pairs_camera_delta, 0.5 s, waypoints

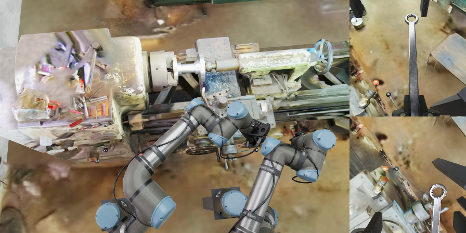R 523 153 1339, -6 25 97, -47 85 -25, 88. L 398 126 1374, 50 51 70, -50 83 -25, 12. Camera 1410, 0 -29 -96

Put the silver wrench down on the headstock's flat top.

R: position x=+176 y=+31 z=-36 rotation rx=-2.1 ry=+1.7 rz=-4.3 grip=-1 | L: position x=+0 y=+0 z=+0 rotation rx=+0.1 ry=+0.0 rz=-0.1 grip=-12
